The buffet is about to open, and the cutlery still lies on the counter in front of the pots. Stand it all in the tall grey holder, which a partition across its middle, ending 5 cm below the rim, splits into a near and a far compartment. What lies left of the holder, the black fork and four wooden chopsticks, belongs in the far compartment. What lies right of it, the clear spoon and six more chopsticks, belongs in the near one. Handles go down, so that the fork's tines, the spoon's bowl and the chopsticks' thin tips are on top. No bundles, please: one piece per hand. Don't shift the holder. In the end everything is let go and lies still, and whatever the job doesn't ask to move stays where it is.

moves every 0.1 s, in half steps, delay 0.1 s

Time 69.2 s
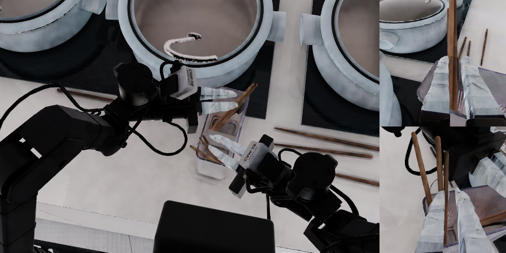C571 R508673302421519558557489582015 L520674322599505509509500400015

R500504500 L500504500
R514494489 L479496498
R528484478 L461490497
R547490479496498491500 L448490506502502512500
R557504489490496479500 L446494514504502522500
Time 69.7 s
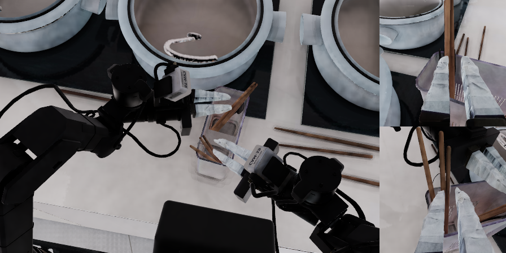C571 R511672299420522557556489582015 L516675321599509507507500400015

R567520498484498470500 L441494523504502530500
R571514499484496468500 L439494524504502534500
R571514499482496467509 L439496524504502534508
R571516501482498467509 L443500521504504534508
R567522502482498467505 L445510523503502536505
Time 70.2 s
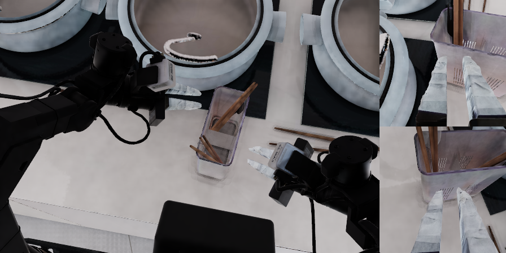C571 R527679297428551547547486587021 L502679324593538503501504400020

R565524500482496467500 L449518522503500538500
R562528503484496466500 L453524521503502538500
R562534503481498465500 L455532519503502538500
R559538501481498465500 L457540520503502538500
R557536501482498467500 L459542518503504538500
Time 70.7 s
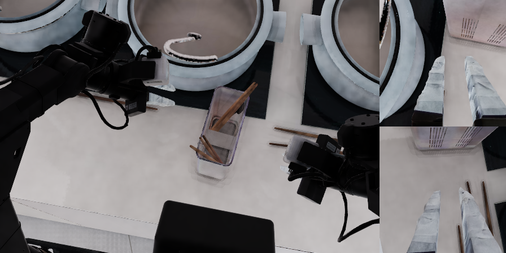C571 R543686296447577535539486591023 L490685328575567503496509401023

R557538501481496465500 L460544516501502538500
R558540503481496465500 L462546515501502538500
R555542502481498465500 L464548513503504538500
R555542502481498465500 L464548513503504538500
R555540500480496467500 L465548511501504538500
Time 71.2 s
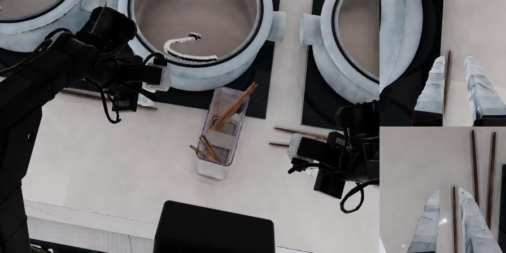C571 R557697296474594520531488594023 L479696332547588505489511401023

R555540500480496467500 L465548511501504538500
R557540499481496465500 L465548511501506538500
R553538500482496467500 L467544508500506535500
R533524500486498480500 L481530506498504521500
R526520499492498487500 L483524505499502514500
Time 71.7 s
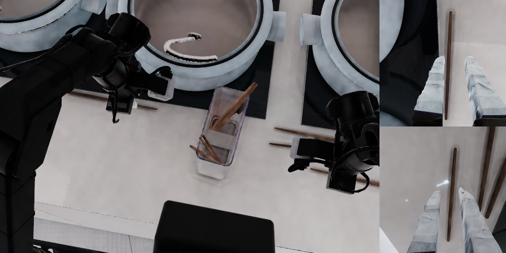C571 R570707296502600504525495597023 L470706334517598506482509402023

R531518500494498489500 L479520508501500514500
R532518498494500491500 L479520506500500512500
R528518497494500491500 L483518505500502510500
R522514498495500493500 L485516505500500508500
R516510499497500494500 L487514505499500506500
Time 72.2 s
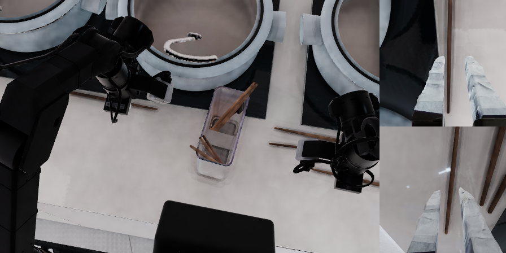C571 R577710296511599499523498597023 L466710336507600506480508402023

R516510499497500494500 L487512505499500506500
R514510499497500494500 L487510505
R514510499 L489510504499500506500
R514510499497500496500 L489510504499500506500
R510506500 L492508501
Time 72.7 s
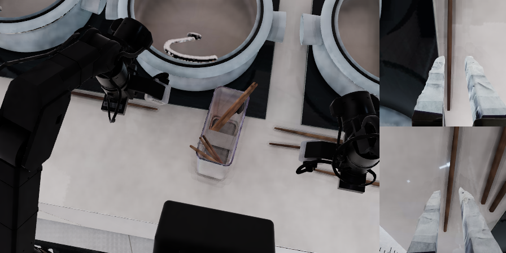C571 R580712296515599497522499597023 L463712336502600506479507402023

R504504499 L496504501
hold
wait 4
R506514501 L496514503
R511526502 L495528505
R508538499 L494540503
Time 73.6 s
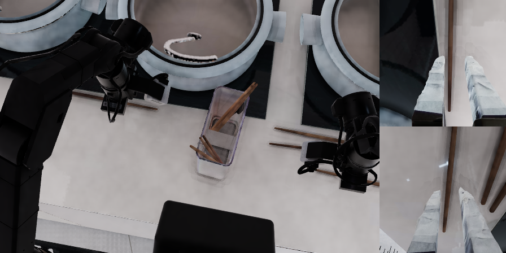C571 R581714296516599497522499597023 L463714337502600506479507402023

R502542498 L498544500
R499532496 L500534498
R500520498 L500524498
R500508500498500498476 L500510500500498500476
R500508500498500498476 L500508500500498500476
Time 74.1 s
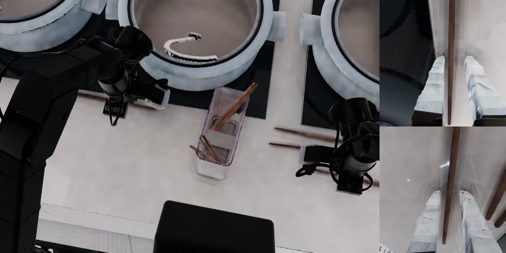C571 R582721296516599497522499597017 L462721337501600506479506402016

R498508498498500500489 L500508500500500500490
R498508498498500500495 L500506498
R500508498498500500495 L500508498
R498508498498500500495 L500508498
R498486498499500506495 L499484496497500494496
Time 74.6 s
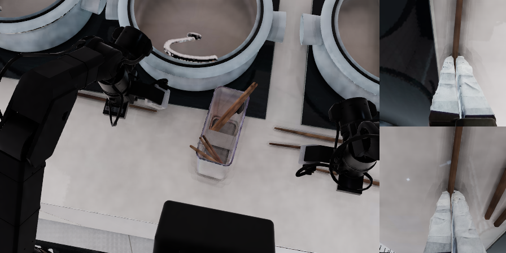C571 R582721296517599497522499597005 L462721338502600507479507402004

R498464498502500512495 L499462496496500489496
R478440502508504521495 L515440493496498478496
R459426508513506526495 L532424496501496471496
R445416510516506530495 L542410494502496465496
R436410508518508533495 L545402491501496461496
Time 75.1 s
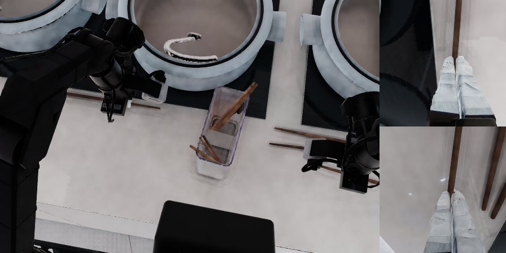C571 R577710296501600501525499597005 L466712335517599501482504402004

R434402508518508533495 L545396491503494461496
R436398508518506533495 L547394489501494461496
R434398508518506533495 L546392487501496463496
R436398506518506533495 L544392488501496463496
R434400506518504533495 L546394487501496463496
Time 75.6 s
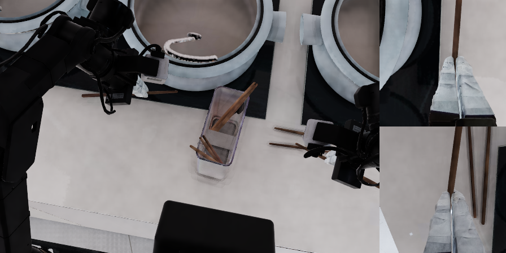C571 R559685298469594517534494594005 L479687332551586500490506401004

R436402506518506531495 L546396485502494465496
R436402506518506531495 L548398483502496465496
R434402504518504531495 L550400483502498465496
R434402504518504533495 L548400483502498465496
R434404504518504533495 L548400483503498463496
